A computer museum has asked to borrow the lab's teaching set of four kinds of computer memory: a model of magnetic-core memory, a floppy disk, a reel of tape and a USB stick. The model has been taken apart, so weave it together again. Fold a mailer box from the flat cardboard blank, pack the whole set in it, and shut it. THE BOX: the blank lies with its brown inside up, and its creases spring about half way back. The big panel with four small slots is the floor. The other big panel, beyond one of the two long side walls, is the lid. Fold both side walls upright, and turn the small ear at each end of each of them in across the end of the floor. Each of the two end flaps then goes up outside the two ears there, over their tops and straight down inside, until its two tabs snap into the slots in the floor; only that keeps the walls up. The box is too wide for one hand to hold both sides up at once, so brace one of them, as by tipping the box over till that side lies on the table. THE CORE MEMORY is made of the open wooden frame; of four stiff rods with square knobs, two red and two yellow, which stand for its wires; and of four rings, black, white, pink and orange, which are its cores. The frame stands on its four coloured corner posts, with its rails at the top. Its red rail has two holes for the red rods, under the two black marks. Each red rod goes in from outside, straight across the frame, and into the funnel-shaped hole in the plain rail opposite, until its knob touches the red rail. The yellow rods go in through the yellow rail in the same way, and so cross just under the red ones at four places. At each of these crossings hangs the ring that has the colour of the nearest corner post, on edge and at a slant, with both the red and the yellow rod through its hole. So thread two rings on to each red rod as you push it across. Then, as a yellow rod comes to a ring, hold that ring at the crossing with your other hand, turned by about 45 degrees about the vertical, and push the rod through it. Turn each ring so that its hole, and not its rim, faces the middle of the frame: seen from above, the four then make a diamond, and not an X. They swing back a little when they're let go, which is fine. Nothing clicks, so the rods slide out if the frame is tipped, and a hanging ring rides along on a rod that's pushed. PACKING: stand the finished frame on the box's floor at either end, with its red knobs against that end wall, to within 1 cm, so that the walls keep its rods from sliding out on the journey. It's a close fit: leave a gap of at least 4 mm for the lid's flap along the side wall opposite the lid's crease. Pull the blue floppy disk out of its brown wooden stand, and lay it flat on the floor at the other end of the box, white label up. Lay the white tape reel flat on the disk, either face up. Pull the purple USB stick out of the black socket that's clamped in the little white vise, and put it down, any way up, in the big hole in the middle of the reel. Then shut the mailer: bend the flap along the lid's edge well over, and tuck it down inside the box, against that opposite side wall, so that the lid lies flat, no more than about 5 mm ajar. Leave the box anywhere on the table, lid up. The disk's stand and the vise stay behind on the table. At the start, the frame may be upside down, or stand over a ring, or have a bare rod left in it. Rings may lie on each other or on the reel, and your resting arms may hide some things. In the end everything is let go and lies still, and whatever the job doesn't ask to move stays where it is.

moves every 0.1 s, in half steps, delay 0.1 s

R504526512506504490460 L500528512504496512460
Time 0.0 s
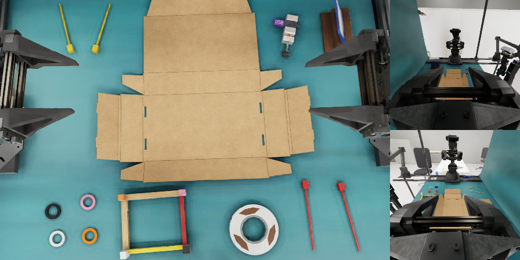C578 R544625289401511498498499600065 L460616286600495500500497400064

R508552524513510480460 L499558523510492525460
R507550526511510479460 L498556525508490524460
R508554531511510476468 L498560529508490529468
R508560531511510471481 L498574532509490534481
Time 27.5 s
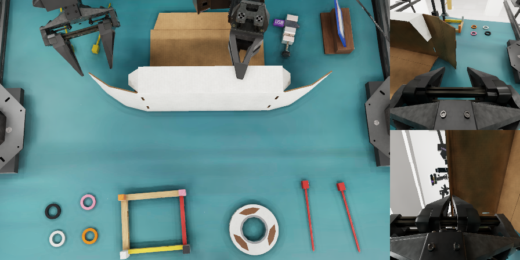C578 R521655303479507402504600506003 L450676315526543414404503472056

R504508500 L454498457493492500500
R502508501 L471500456493492500500
R502508501 L484500454494494501500
R502508501 L492498452493496500500
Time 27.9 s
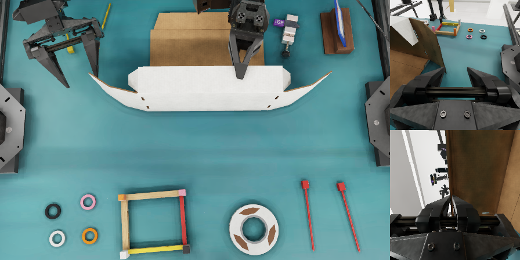C578 R521655303479507402504600506003 L443676308530541414405503468056

R503508502 L494498458494498501500
R503508502 L496498462494498501500
R502508501 L497498467
R502508501 L496498469
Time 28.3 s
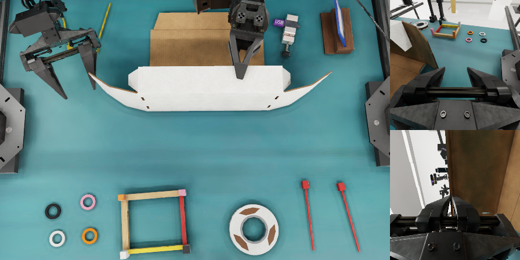C578 R521655303479507402504600506003 L443676303532540414406503467056

R502508501 L495500471
R502508501 L496498473496500500500
R502508501 L496500473493498500500
R502508501 L495498478494498501500
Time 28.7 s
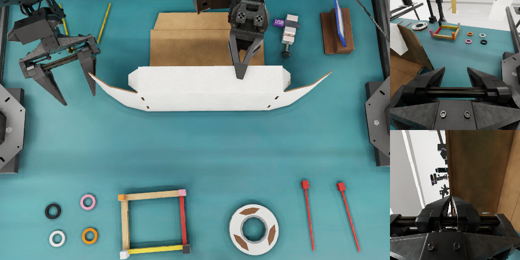C578 R521655303479507402504600506003 L443676299533540414406503466056

R502508501 L495500482
R502508501 L496498488
R502508501 L495498490
R502506501 L495498490
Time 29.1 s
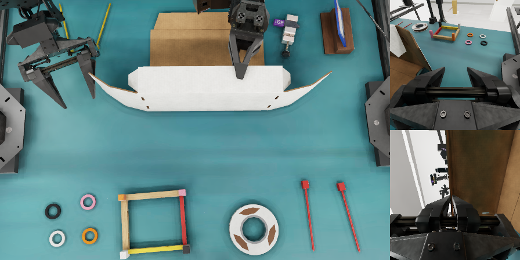C578 R521655303479507402504600506003 L443676298533540414406503465056

R502508501 L495500490
R502508501 L495500492
R502508501 L499498494
R502508501
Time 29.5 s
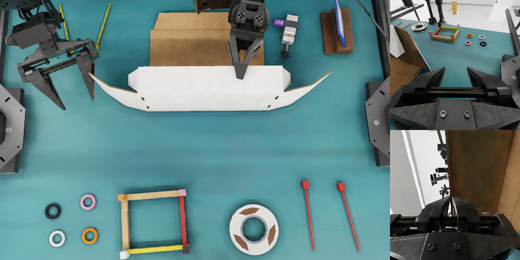C578 R521655303479507402504600506003 L442676297533539414406502465056

R503508502
R502508501
R502506501
R502508501
R502508501 L516502501498500499482
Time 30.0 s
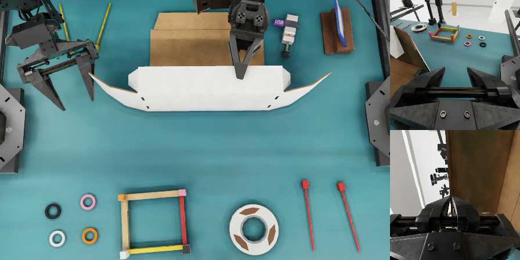C578 R521655303479507402504600506003 L442675297533538414406502465056

R502508501 L535504501498502499482
R502508501 L542502512498502499489
R502508501 L542500527
R502506501 L541498540
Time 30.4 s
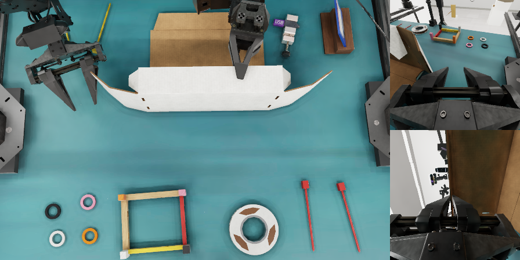C578 R521655303480507402505600506003 L446676297532536412406501466038

R502506501 L540498545502498497500
R502506501 L541496543504494498500
R502506501 L546496543504492498500
R502506501 L550496537504488498500
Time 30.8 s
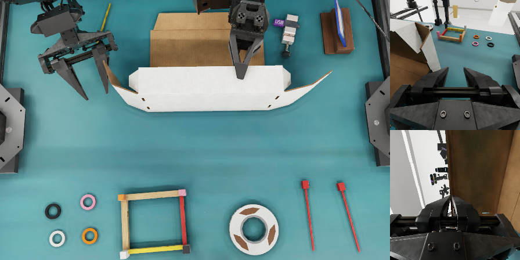C578 R521655303480507402505600506003 L452676303533536413407501464038

R502506501 L553496532502486497500
R502506501 L550492522503478495500
R500506500 L545490519505472496500
R502506501 L537486512505462496500
